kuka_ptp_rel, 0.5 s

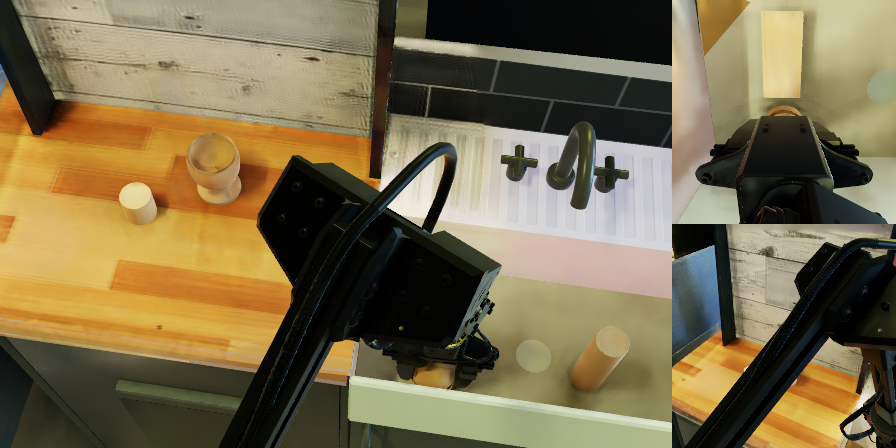R joints -25 48 18 4 23 -31, 288 -139 27, 1 0 -100, 5 -100 0, 40. Camera 3 -103 764, 49 10 -87, 20 -98 0

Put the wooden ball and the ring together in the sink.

PTP_REL {A1 0.47, A2 0.01, A3 0.45, A4 0.51, A5 -0.36, A6 -0.79}
GRIP(55.8)
